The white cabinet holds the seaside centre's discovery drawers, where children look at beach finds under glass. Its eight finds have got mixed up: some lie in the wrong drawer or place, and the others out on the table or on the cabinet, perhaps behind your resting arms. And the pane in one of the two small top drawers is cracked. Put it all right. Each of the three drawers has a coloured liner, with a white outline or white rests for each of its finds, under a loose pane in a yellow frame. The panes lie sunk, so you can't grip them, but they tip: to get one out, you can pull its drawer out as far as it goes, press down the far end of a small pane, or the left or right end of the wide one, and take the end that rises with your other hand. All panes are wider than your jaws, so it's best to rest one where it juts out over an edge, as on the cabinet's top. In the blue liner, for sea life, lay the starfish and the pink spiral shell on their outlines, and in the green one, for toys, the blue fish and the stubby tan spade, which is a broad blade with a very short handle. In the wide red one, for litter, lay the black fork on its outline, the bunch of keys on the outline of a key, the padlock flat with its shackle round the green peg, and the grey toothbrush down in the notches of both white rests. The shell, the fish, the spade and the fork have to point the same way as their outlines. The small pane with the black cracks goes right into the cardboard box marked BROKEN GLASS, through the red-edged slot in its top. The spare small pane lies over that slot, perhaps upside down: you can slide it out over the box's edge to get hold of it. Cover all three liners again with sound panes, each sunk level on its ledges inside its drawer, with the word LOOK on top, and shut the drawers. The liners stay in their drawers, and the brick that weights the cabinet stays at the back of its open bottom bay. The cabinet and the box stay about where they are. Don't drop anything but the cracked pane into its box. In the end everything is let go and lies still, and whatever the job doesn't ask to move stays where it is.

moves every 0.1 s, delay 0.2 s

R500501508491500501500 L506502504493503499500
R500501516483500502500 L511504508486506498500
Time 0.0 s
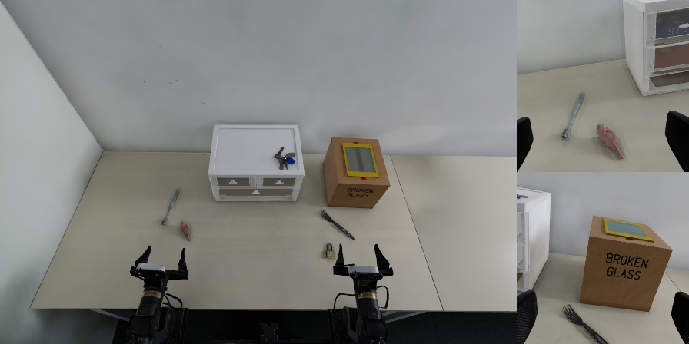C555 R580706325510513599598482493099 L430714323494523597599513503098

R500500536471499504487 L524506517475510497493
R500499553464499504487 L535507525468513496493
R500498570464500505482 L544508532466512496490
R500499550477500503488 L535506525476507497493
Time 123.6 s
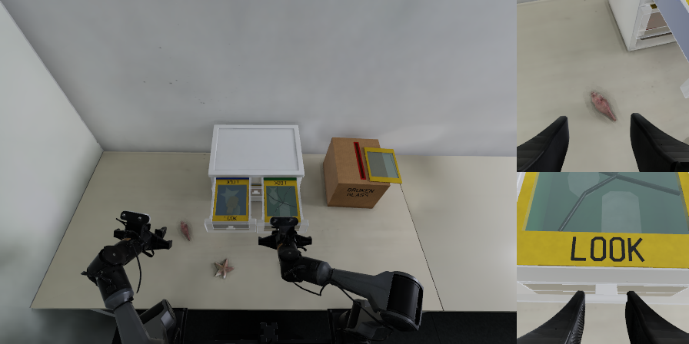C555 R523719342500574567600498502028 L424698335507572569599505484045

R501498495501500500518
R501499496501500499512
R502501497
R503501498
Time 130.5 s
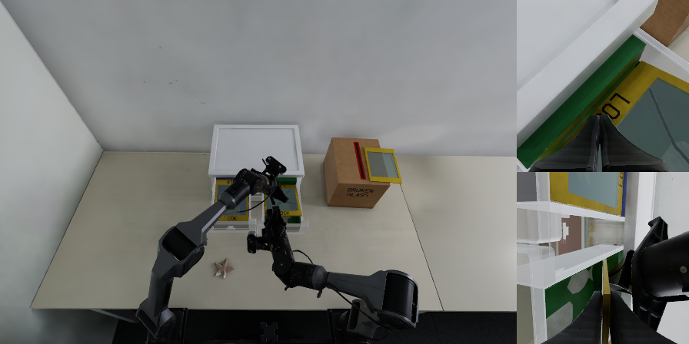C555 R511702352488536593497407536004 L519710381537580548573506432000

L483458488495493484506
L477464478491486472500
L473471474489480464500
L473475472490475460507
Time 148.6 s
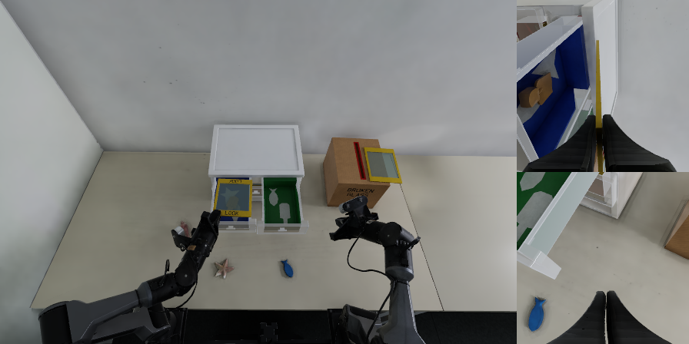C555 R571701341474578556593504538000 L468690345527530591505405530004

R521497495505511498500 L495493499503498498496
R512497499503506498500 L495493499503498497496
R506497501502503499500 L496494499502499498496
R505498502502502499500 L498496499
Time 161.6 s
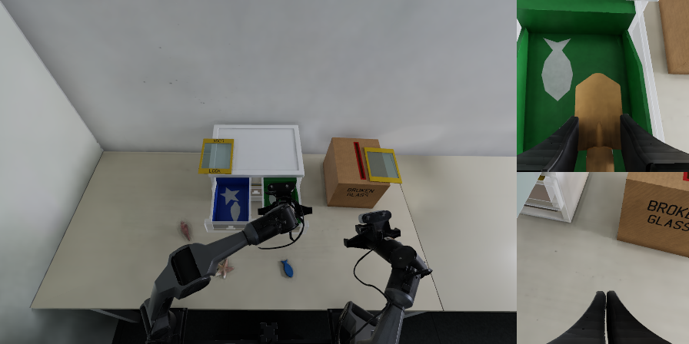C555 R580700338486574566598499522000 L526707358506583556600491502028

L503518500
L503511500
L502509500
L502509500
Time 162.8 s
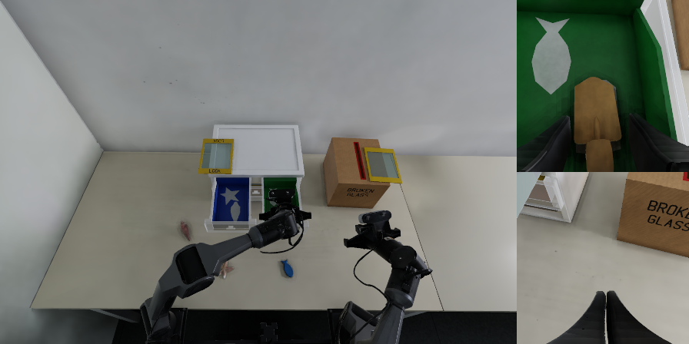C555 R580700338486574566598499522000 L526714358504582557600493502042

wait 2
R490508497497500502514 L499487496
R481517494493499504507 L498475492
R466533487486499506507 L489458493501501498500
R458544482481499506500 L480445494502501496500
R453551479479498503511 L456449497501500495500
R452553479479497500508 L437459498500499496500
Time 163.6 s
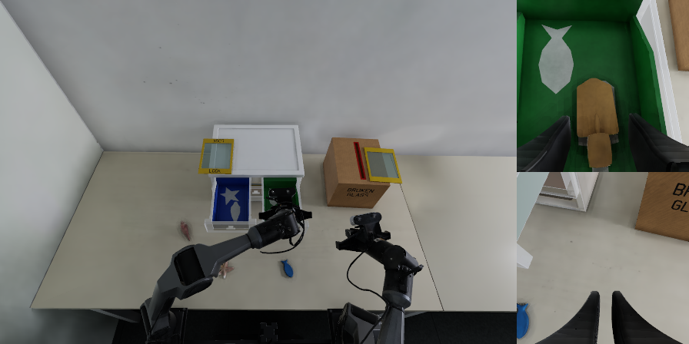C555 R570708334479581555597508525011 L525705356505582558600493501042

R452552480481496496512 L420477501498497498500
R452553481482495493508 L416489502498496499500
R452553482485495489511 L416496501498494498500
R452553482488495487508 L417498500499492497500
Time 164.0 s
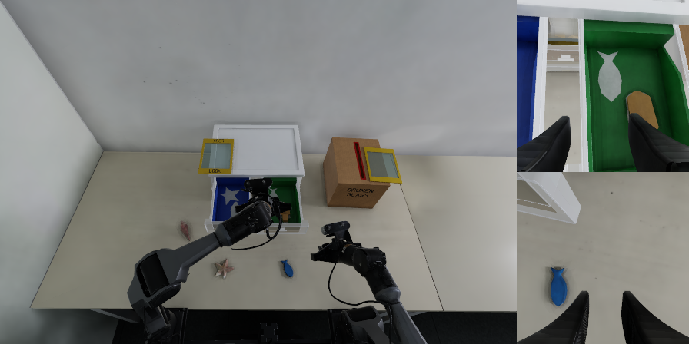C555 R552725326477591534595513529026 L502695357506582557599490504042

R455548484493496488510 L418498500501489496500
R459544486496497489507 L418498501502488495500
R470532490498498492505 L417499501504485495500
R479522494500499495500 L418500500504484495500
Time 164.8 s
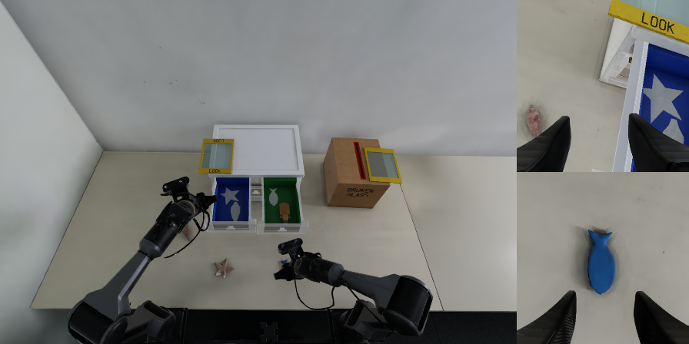C555 R533748318494598519595500533041 L446699358492581558593485534042

R496500502 L474575499481496501500
R497500502 L479582499478497501500
R498500502 L483577499479497500500
L485571499480497499500
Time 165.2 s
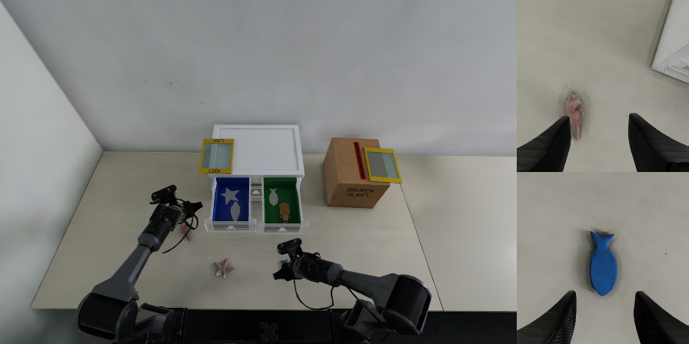C555 R532748318494598520594499534041 L435723358485591540591496542042

L488552499486497498500
L492536498491498498500
L496518499496498498500
L498508499
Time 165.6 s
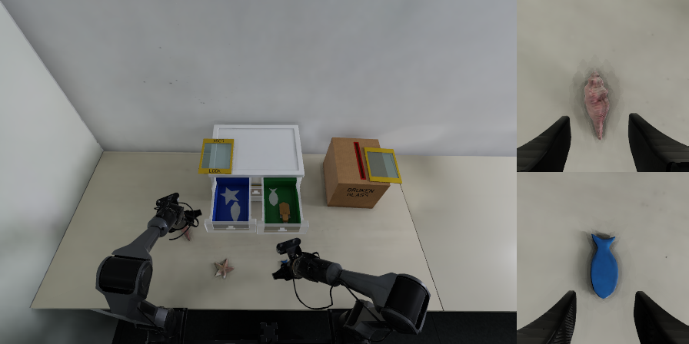C555 R532748319494598520594499534041 L430742358484596522590505544042

L499503499
L499502498
L498502498
L499502498
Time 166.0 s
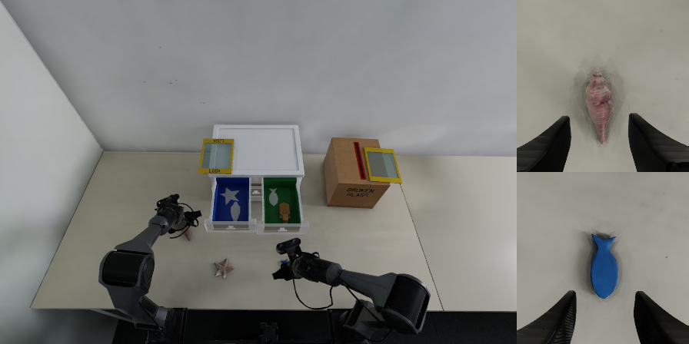C555 R532748319494598520594499534041 L430744358485597521589504544042

L499502499
hold
hold
hold
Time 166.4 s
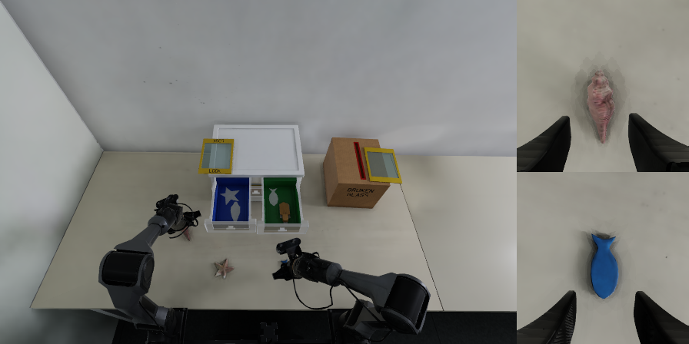C555 R532748319494598520594499534041 L430744358485597520589504545042

hold
R499511503 L500510503
R499522505 L499521506
R499532506 L498531509
R501537505 L498535510
R503532504 L498529508
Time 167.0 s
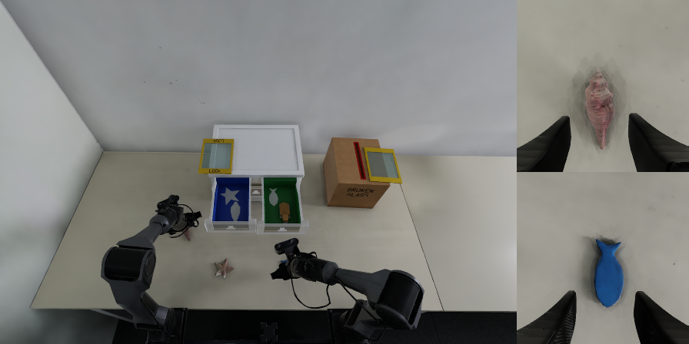C555 R530753320493598521594499535041 L430750359486597520589504545042

R504526503 L498522506
R505515501 L498511504
R506508500 L498505502
R507504499 L499501501
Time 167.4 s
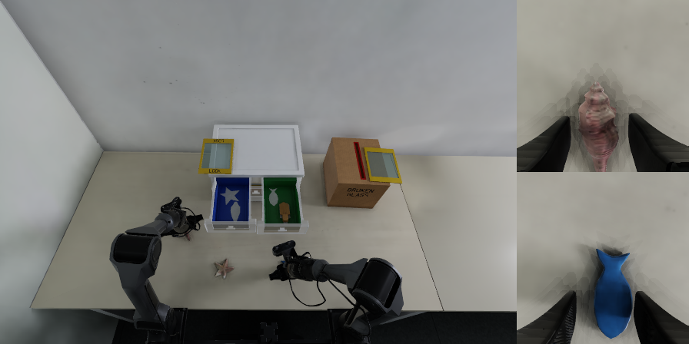C555 R529761322493597521593500535041 L430759361486597520589504545042

R507503498
R507503498
R507503498
R506502498
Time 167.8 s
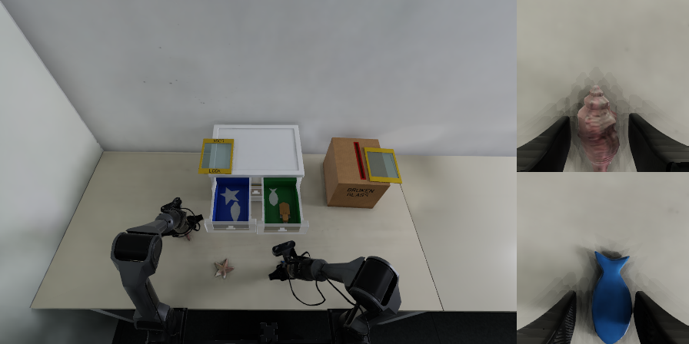C555 R529762322492597521594500535041 L429759361486597520589503546042

R504501499
R502501499
hold
hold
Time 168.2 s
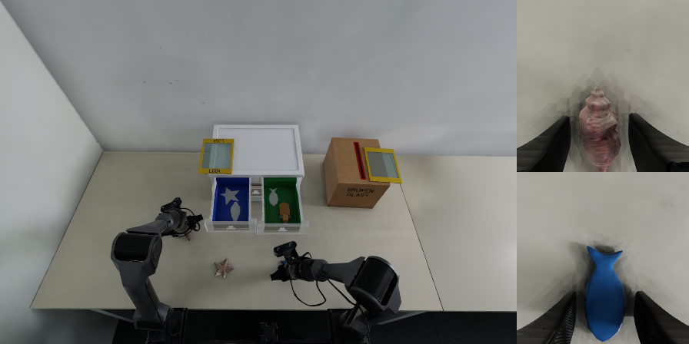C555 R531762321494598520594499535041 L429759361485597520589504546042

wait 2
R500500500500501500460 L500500500499500500460
R500500500500501500460 L500500500499500500460
R500500500500500500472 L500500500499500500472
R500500500500500500472 L500500500500500500472
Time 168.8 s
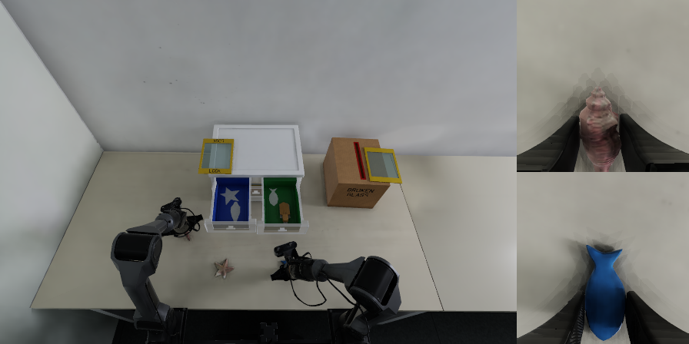C555 R531762321494598520594499534029 L429759361485597520589504546028

R500500500500500499472 L500500500500500500472
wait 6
R499492500 L500492500
R499484500 L500484500
R499480500 L500480500
R497478501 L500476503
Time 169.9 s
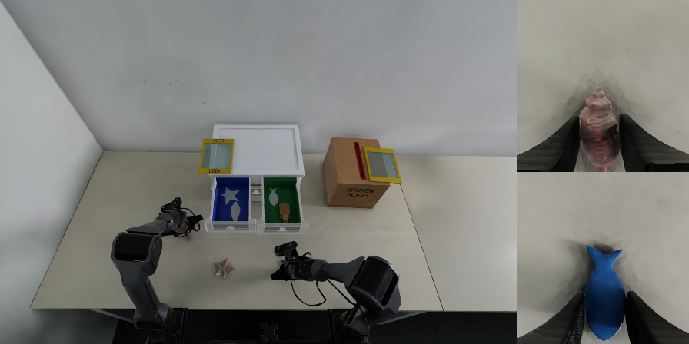C555 R532761321496598520594497533029 L429758361485597519589505545028

R497484500 L500482504
R497490501 L501488504
R497494501 L501492504
R496495501 L500493504
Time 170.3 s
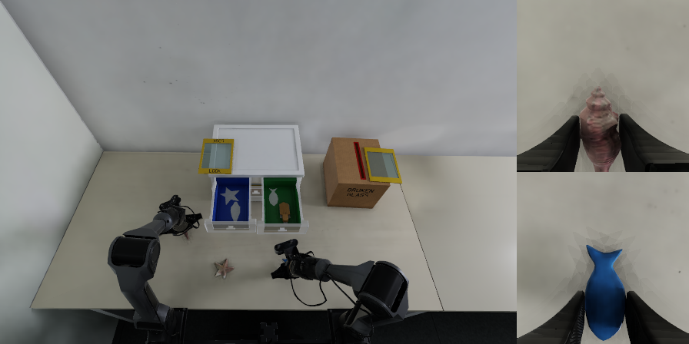C555 R532757321496598520594497533029 L429754360485597518589506545028

R496495501 L500493504
R496495501501500503490 L501493504
R497496501 L500494503
R498497501 L500496502
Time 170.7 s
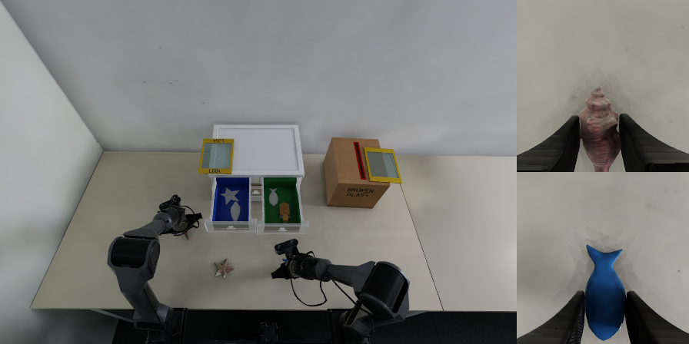C555 R531757321495598520594498533029 L429754361485597519589505545028

L500498501
hold
hold
hold
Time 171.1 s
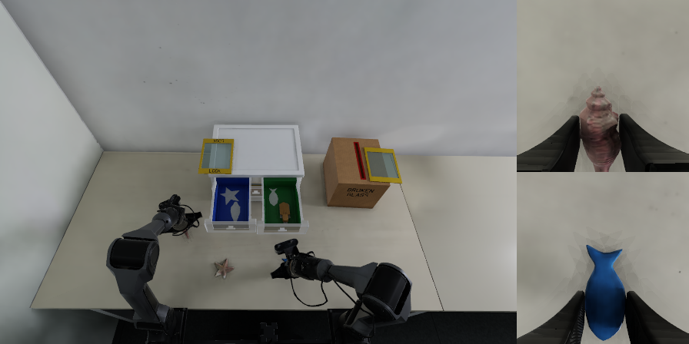C555 R531756321494598520594498534029 L429753361485597520589504545028

R499485502503500503490
R498470504506501506490
R498446508510502511490
R498430510512503514490
R498419511513504516490
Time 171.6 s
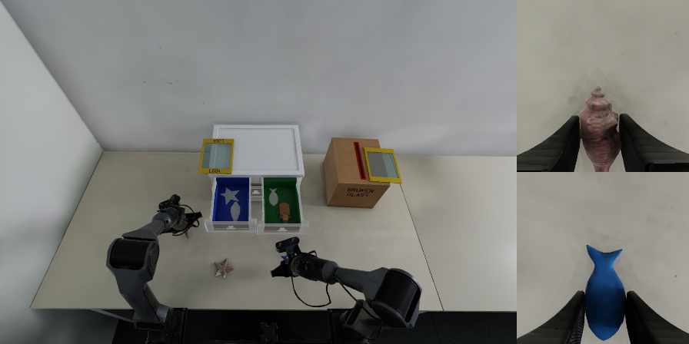C555 R530747323487595527594503533029 L429753361485597520589504545028

R499416512513505516490
R498417515510506514490
R498419519508506511490
R493435536502509504490
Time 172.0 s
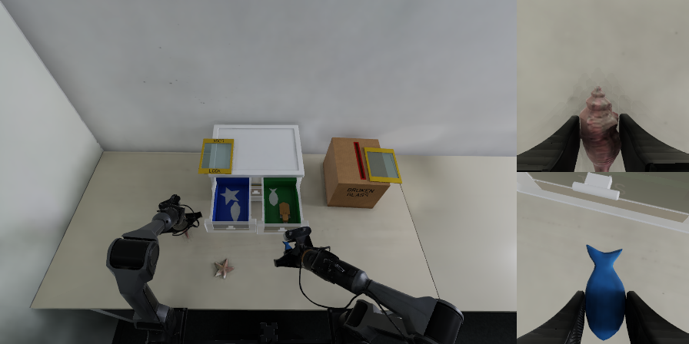C555 R528719327471586542594517530029 L429753361485597520589504545028

R489451552496511498490
R485478568490513493490
R483501576486512490490
R482514577486511492490
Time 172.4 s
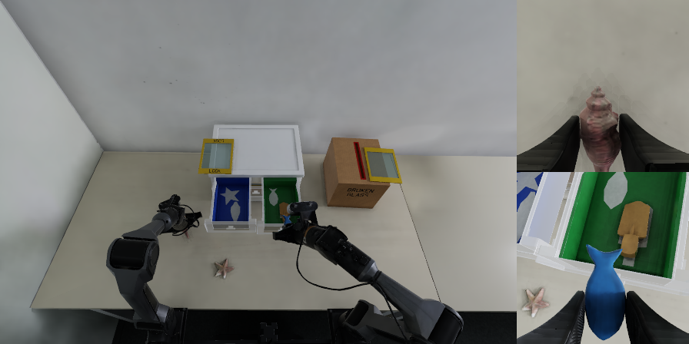C555 R524698343474585545596520519029 L429753361485597520589504545028

R482516576488509494490
R487521560491506496490
R491526545493504497490
R496536524495502498490
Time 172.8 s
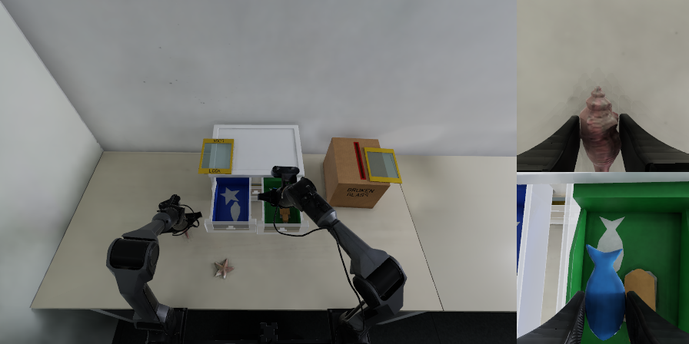C555 R517702368485592536599514506029 L429753361485597520589504545028

R499543512496501498490
R500537505
R500529504
R501518504
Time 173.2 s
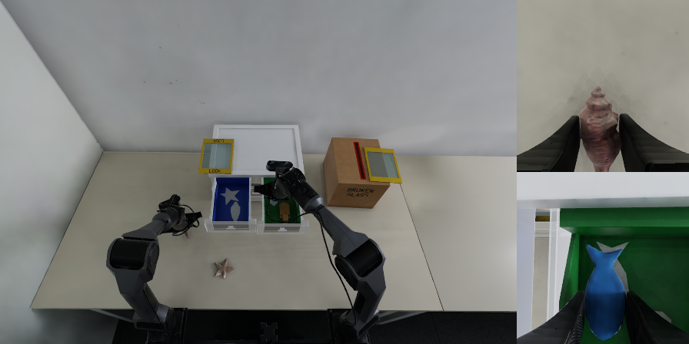C555 R516713373487594531599512504029 L429753361485597520589504545028

R501511504
R501508504
R501508503
R502508503500501500514
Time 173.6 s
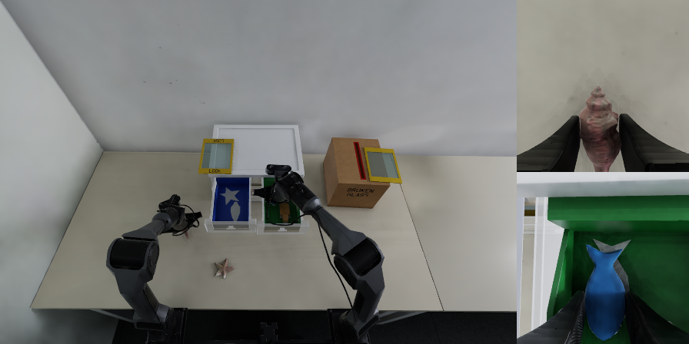C555 R516716373487594531599512504029 L429753361485597520589504545028

R502506502500501500511
R502504502500501500508
R501502501
hold
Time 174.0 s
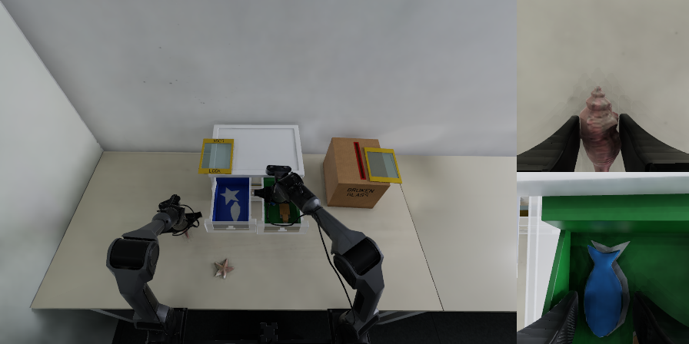C555 R516717374487594531599513504039 L429753361485597520589504545028

hold
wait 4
R501487497 L503485500502501501490
R501475495 L507470500505501501490
R507461494503498500500 L510446501510501500490
